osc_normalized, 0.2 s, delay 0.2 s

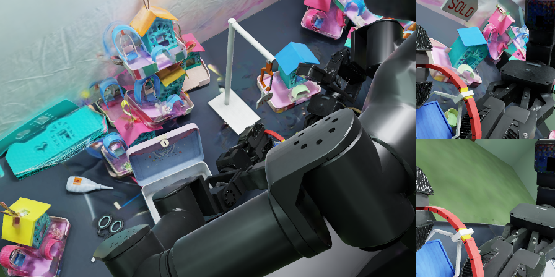R 145 -6 106, -27 88 -39, 78 -4 -62, 4. L 260 9 110, 23 -92 -32, -78 2 -63, 4. Camera -22 469 1084, 33 -33 -89, -70 -71 0

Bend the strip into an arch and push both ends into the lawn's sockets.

[0.055, -0.008, -0.007, 0.005, -0.223, 0.043, 1.00, 0.004, 0.015, -0.008, -0.011, 0.224, 0.045, 1.00]
